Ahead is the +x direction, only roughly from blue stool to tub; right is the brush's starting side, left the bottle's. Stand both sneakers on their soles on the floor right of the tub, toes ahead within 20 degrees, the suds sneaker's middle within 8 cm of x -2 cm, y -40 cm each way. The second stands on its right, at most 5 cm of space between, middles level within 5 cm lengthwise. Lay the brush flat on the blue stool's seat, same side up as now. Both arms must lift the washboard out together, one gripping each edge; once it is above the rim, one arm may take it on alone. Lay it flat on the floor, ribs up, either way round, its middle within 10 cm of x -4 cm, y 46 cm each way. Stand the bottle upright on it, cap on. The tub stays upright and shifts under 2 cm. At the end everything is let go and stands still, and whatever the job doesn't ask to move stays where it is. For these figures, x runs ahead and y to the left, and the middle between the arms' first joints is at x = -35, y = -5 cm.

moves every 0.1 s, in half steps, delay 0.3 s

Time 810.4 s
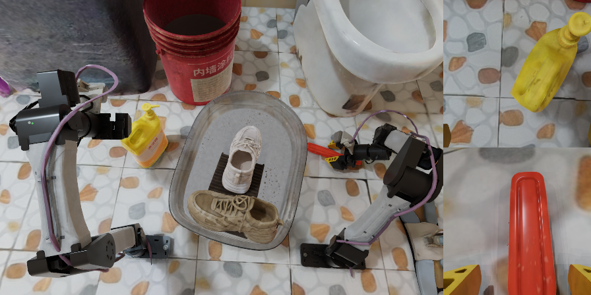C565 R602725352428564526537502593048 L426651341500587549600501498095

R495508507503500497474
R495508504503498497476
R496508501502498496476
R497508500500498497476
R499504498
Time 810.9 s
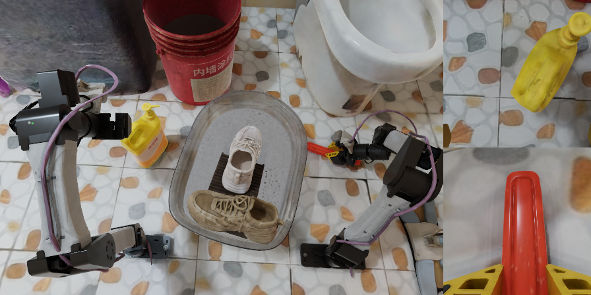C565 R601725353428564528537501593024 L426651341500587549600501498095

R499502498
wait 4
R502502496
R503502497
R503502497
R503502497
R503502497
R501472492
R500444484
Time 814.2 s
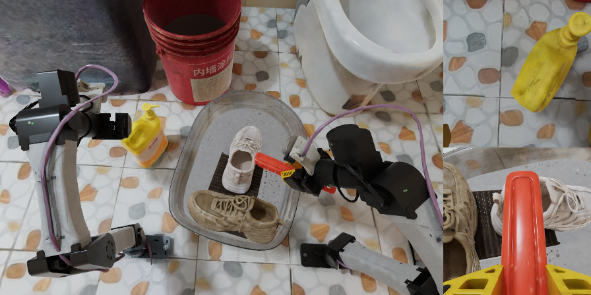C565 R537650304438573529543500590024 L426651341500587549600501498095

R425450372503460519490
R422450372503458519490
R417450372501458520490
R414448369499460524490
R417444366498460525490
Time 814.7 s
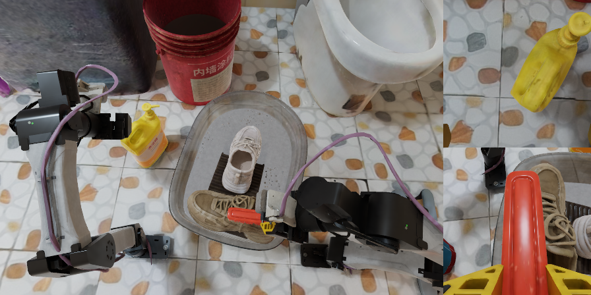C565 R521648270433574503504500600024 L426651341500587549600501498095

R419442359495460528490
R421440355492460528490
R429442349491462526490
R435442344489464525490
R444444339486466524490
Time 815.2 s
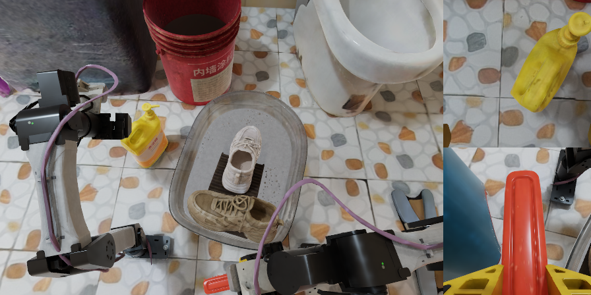C565 R509649243435574482473499596024 L426651341500587549600501498094

R451446338485470523490
R456450338485472523490
R458450337484472521490
R456460357483478520490
R456470378484482518490
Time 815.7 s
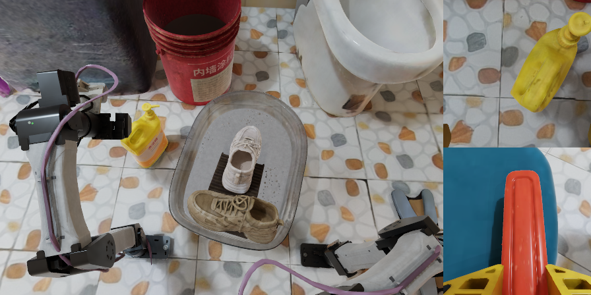C565 R502649209441573465448499585024 L426651341500587549600501498094

R457482414483490517490
R457486436483494517490
R463496455486498514490
R464508463486498512490
R470506473489498509490
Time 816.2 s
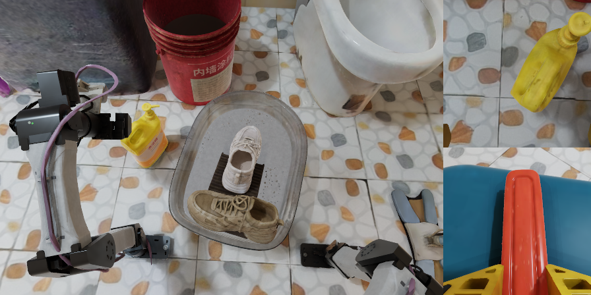C565 R497652187444570455437499578024 L426651341500587549600501498095

R476502481492500506490
R483498486493500504490
R485498489494500502490
R485498489494500502490
R485498489494498502490
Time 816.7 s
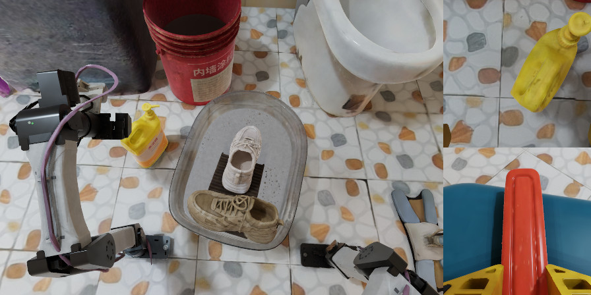C565 R495653184441566454437499578024 L426651341500587549600501498095

R487498490
R491498492
R492498496
R494498499
R497500500
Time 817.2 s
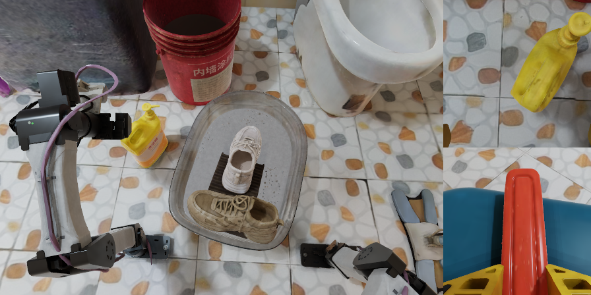C565 R493653183441565453437499578024 L426651341500587549600501498095

hold
hold
hold
hold
R501500502500500500538
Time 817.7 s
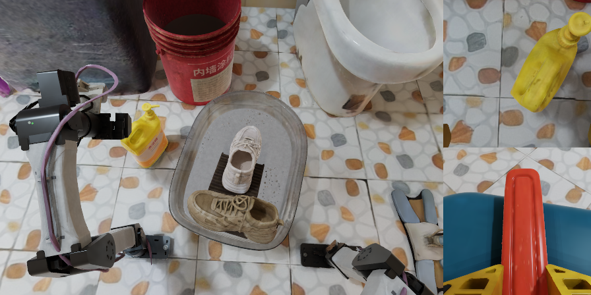C565 R493653182441564452437500577024 L426651341500587549600501498095

R501500502500500500538
R501498502500502500530
R503494503
R501492504
R501490504
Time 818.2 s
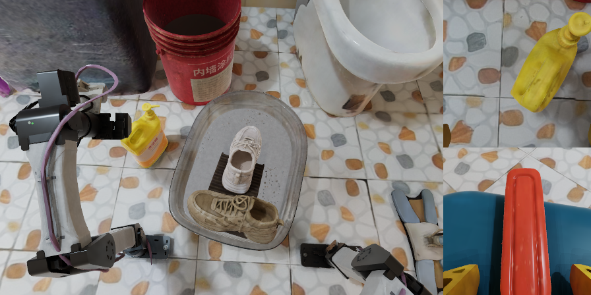C565 R493654182442565452436500577061 L426651341500587549600501498094

R501490504
R519476520500502503506
R538460536500502503506
R558442566498506501511
R568424591498510501508
R561434626500520500500
R549454652503530495500
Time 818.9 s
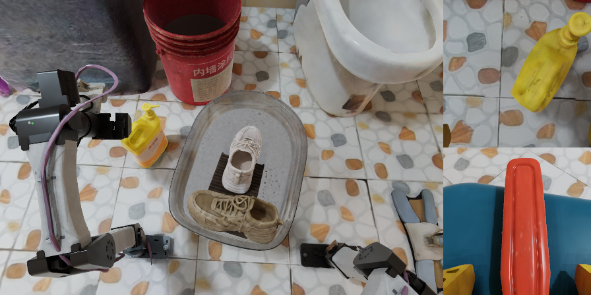C565 R497652185442566452436500577070 L426651341500587549600501498094

R534486669508540488500
R526500671508544485500
R527514670506544482500
R531518669503544482500
R545522663497542481500
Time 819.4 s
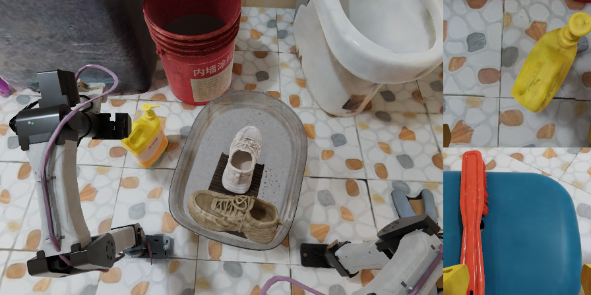C565 R505640214434566464453501588074 L426651341500587549600501498094

R552524657492540481500
R562530646486536480509
R564534639482534481509
R569542630479530481509
R570544621475526482505
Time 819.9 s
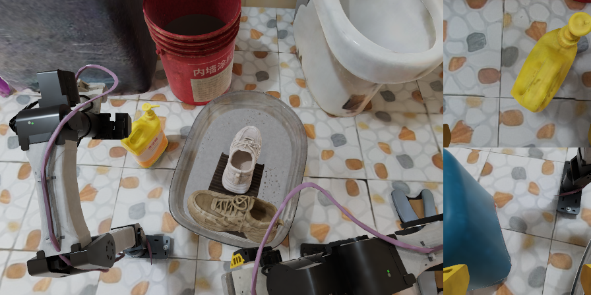C565 R511644252433573488489505599078 L426651341500587549600501498094

R572546612473524483507
R570546603472520485505
R556538573474510488505
R540532548478502492500
R517520512483492496500
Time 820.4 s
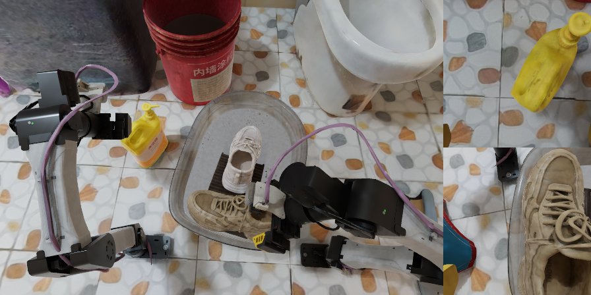C565 R525652285439580500524519595091 L426651341500587549600501498094

R508508491490490501500
R500500482493488501500
R500500482494490502500
R500500484494492502500
R500498487494494502500
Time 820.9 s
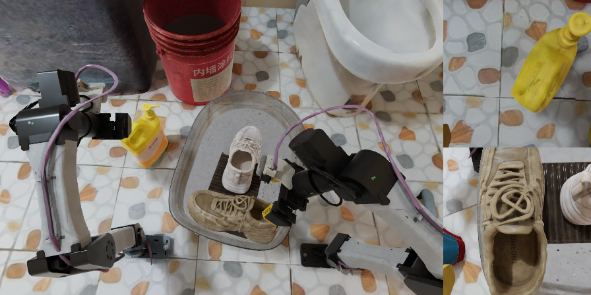C565 R530656293443582496529525592093 L426651341500587549600501498094

R499500490496496501500
R501500492
R499500496
hold
hold
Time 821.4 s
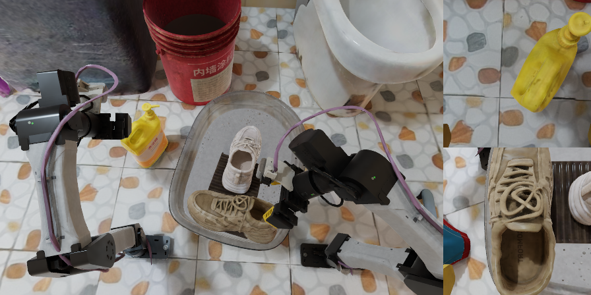C565 R530656291442581493527527593093 L426651341500587549600501498094

hold
R487522497499498496500
R475546495498496491500
R459572495496496485500
R450582503499498483500
R449578511501500486500
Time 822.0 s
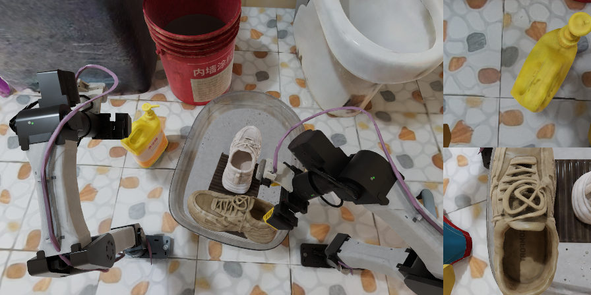C565 R528660288445583488524529593093 L426651341500587549600501498094

R453570513504502489500
R458560512506504492500
R461554509506504492500
R465550508506504492500
R466548510505504493500
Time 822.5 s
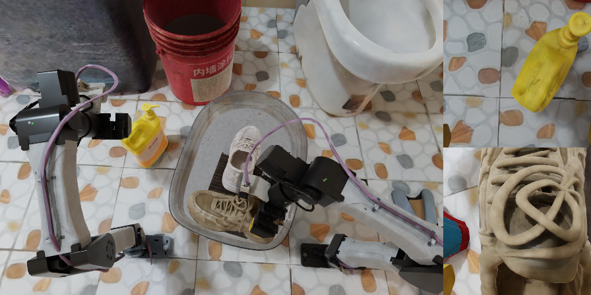C565 R521676286456588482523531592093 L426651341500587549600501498094

R476534512507504496500
R485518513507504499500
R490506513507504502460
R493502511506504501460
R492500506504502502460
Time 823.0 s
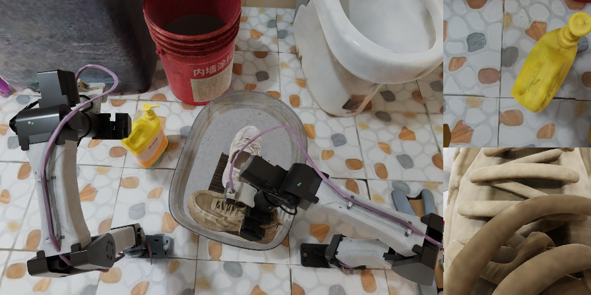C565 R517683286459590482524530592088 L426651341500587549600501498094

R494500508504504502460
R492500506504502502460
R492500506504502502460
R494498508
R494494508
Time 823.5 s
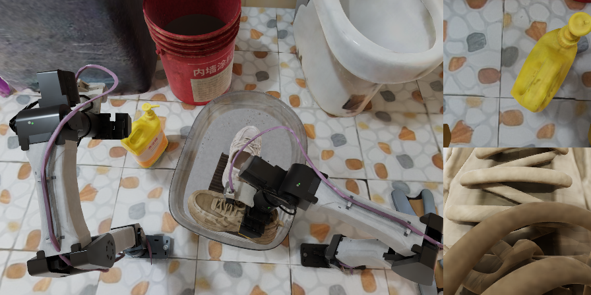C565 R517683286459590482525529592079 L426651341500587549600501498094

R494494508
R494494508
R492494506
R492494506
R494494508
R494494508
R492494506
R492494506
R502460509513504500490
R512426508521506501490
R518382516531510503490
R517348520537512510490
R539340540540524516490
R564352558539536519490
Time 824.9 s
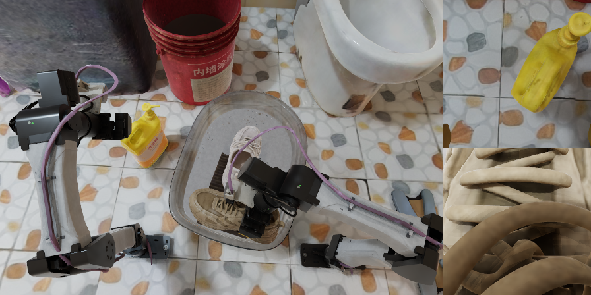C565 R518675288463593493529519594079 L426651341500587549600501498094

R598378580533552517490
R616394596530562517490
R626414601527566517490
R628426597527564517490
R631446589523562515490
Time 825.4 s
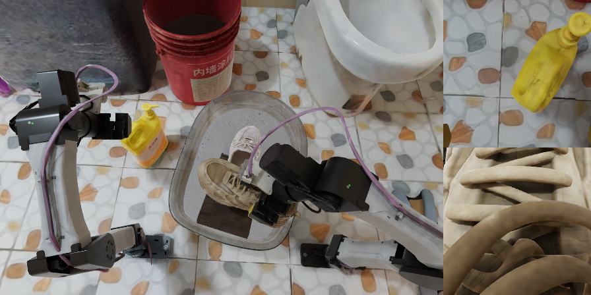C565 R529656299459589518548504587079 L426651341500587549600501498094

R633462582520562512490
R635482578518560509490
R634494576518556506490
R632500577519550505490
R628500581524542504490
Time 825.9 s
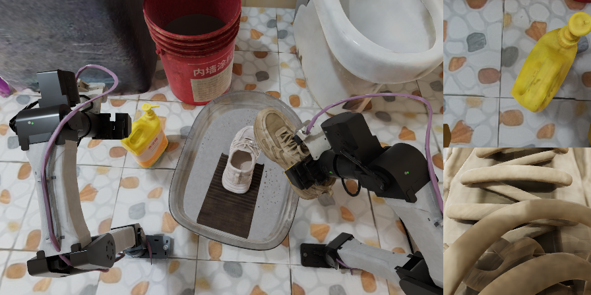C565 R558652317473587541584501554079 L426651341500587549600501498094

R628504581528534503490
R628510578530526498490
R628522573527518495490
R627530571528512493490
R629540567525506492490
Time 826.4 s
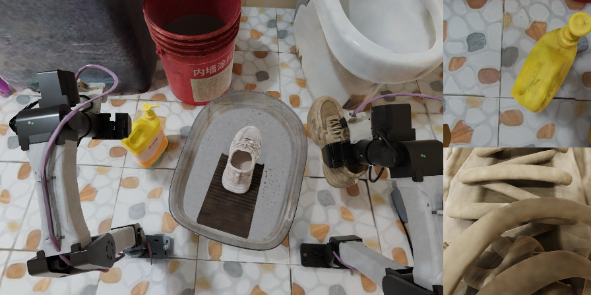C565 R591664328494589546599499515079 L426651341500587549600501498094

R631548563524502491490
R634550560524502491490
R635552559524502488490
R621556558522502489490
R609560555522500489490
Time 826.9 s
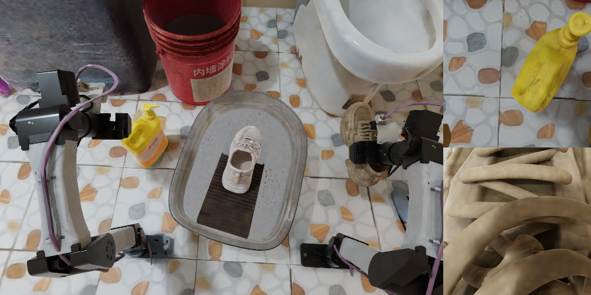C565 R619684333502591542600498499079 L426651341500587549600501498094

R578564550520498493490
R553566545519496497490
R530550540517494499490
R519536536517494499490
R514518533519494497490
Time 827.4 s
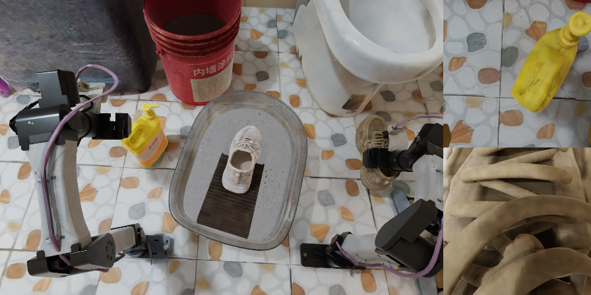C565 R634704335504592538600498493079 L426651341500587549600501498094

R512512527518496500490
R507508518513496503490
R502508509508496504490
R500506503505496503490
R500506500503498503490
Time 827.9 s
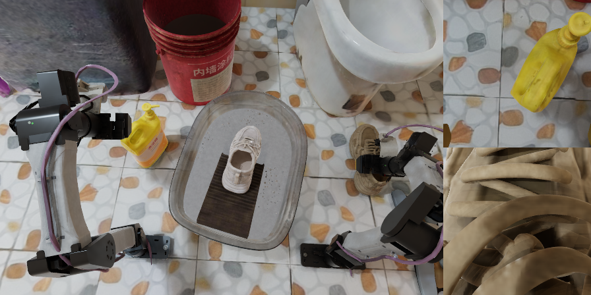C565 R634716335502594535600501494079 L426651341500587549600501498094

R503502503
R501500504
R501500504
R503500503
R503500503
R503500503
R501500504
R501500504
R501500504
R501500504
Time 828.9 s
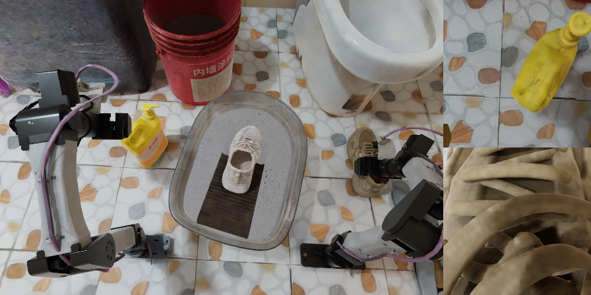C565 R634718334501594535600502494079 L426651341500587549600501498094

R501500504
hold
hold
R501500504502498499516
R500500503502498499516
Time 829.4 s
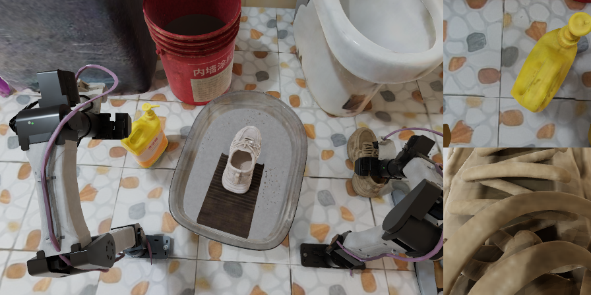C565 R634718334500593535600503494079 L426651341500587549600501498094

R500500503502498499514
R497500500
R496500495
R496502493
R497476487
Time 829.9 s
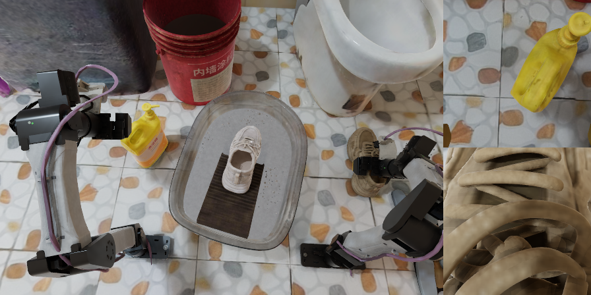C565 R634717335500592538600502496093 L426651341500587549600501498094

R496450483
R485412476
R476380471500502500500
R446368467501502502500
R417374463500502503500
R383392462499502506500
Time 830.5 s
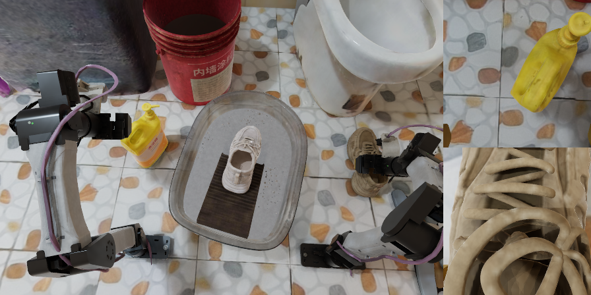C565 R634708335501592540600501496093 L426651341500587549600501498094

R369404461499506506500
R364414462499510506500
R370416465501514504500
R371426467501518504500
R374434467500522503500
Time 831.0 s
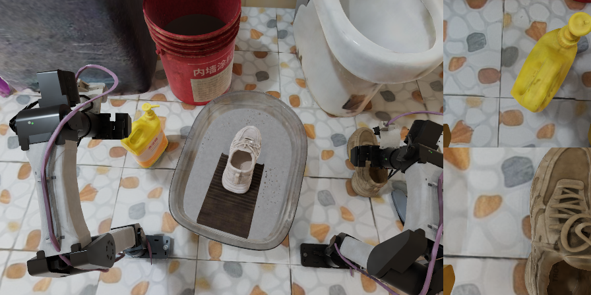C565 R613685334500588548600499501093 L426651341500587549600501498094

R374446464497524503500
R379452468497530500500
R385462468496534498500
R389470473496536498500
R393480477495538497500
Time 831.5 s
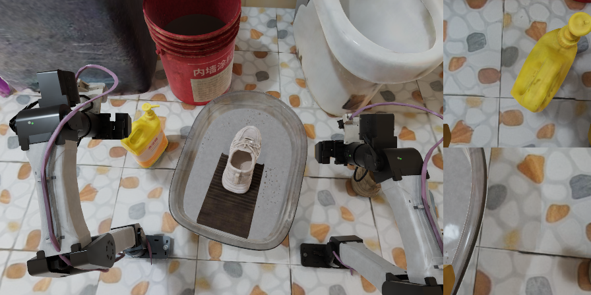C565 R579671332495586551600502506093 L426651341500587549600501498094

R394484479496538495500
R392484483497536497500
R391486484499536496500
R395486486499534496500
R398486486501530494500
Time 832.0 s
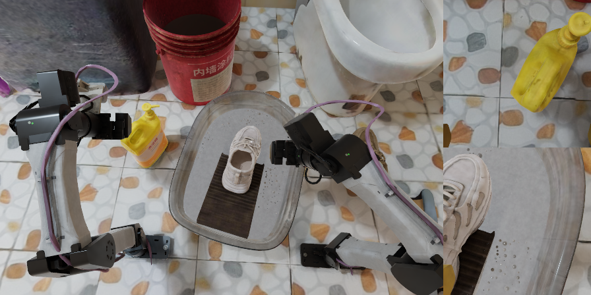C565 R543668328497588547600504498093 L426651341500587549600501498094

R430488488501528494500
R460488489501524492500
R501488492502520490500
R522488495504514489500
R533490496503510487500
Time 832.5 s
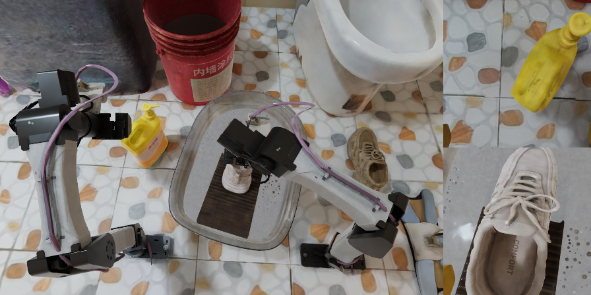C565 R519667326499589545599507489093 L426651341500587549600501498094

R531490497505508488500
R528490500505506488500
R527490501504506489500
R523490499504504492500
R516492500502502493500
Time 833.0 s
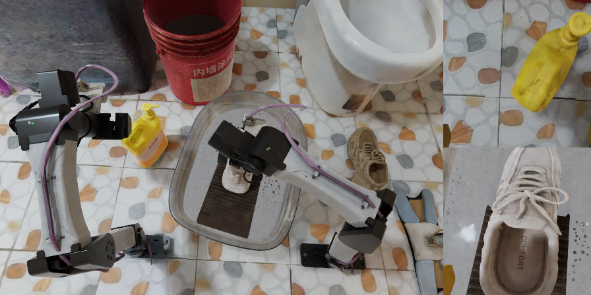C565 R520667326503589545599505484093 L426651341500587549600501498094

R510496499
R504496499
hold
hold
R497500500
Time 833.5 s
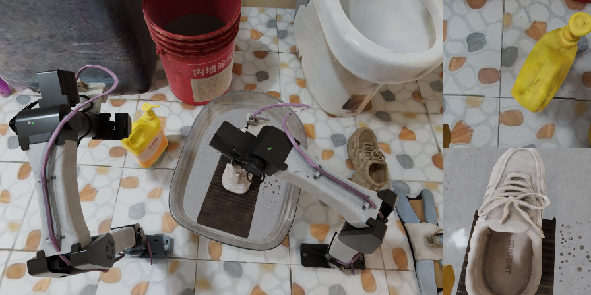C565 R522666326507588546598501483093 L426651341500587549600501498094

R497500500
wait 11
R491526508490504503500
R486550514480510504500
R481580524467516504500
R480598529458520506500
R484596524462518508500
R487586516466516510500
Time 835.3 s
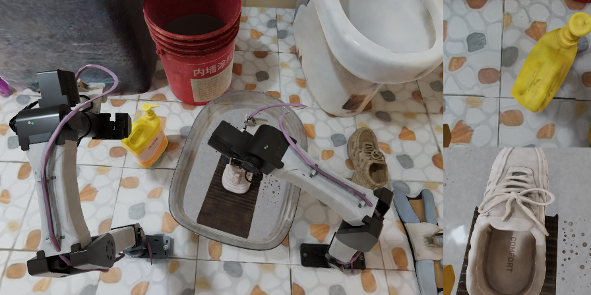C565 R520671327508592540598500481093 L426651341500587549600501498094

R491574508475510510500
R497574505480506507500
R502574506483504504500
R502570509484502503500
R504552507488502502500
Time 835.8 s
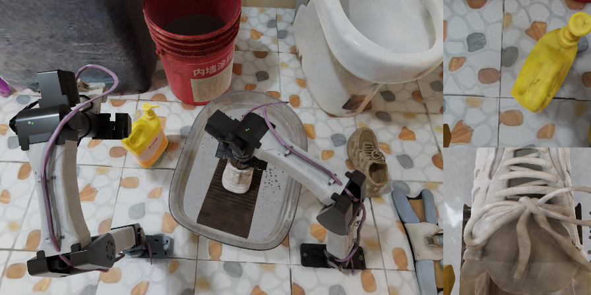C565 R518688331507598520596499472093 L426651341500587549600501498094

R504534505491500502500
R506520501493500501460
R507516499494500499460
R504514502496500501460
R504514502496500501460
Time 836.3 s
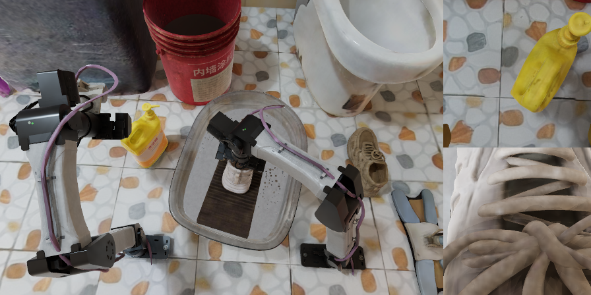C565 R518694332506598516596499471082 L426651341500587549600501498094

R503514500496500501460
R504514502496500501460
R504510502
R504508502
R504508502
